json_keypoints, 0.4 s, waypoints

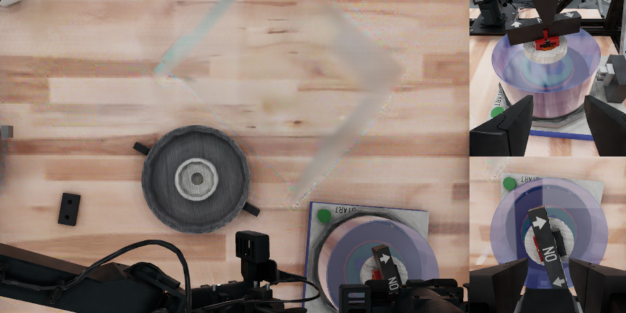R -172 -212 183, 1 0 -100, 2 -100 0, 40. L -184 -83 165, 1 -87 -50, -100 -1 0, 38. Camera 4 6 856, 0 0 -100, 1 -100 0
{"right": {"points": [-172.9, -211.7, 303.4, -172.6, -181.8, 183.4, -171.6, -241.5, 183.4]}, "left": {"points": [-184.8, 21.1, 224.8, -212.7, -83.2, 164.9, -154.5, -82.7, 165.2]}}

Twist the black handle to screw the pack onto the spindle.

{"right": {"points": [-173.8, -212.3, 295.1, -178.2, -182.7, 175.2, -166.0, -240.9, 175.1]}, "left": {"points": [-184.9, 21.0, 224.8, -213.4, -83.3, 164.9, -154.1, -82.8, 165.2]}}
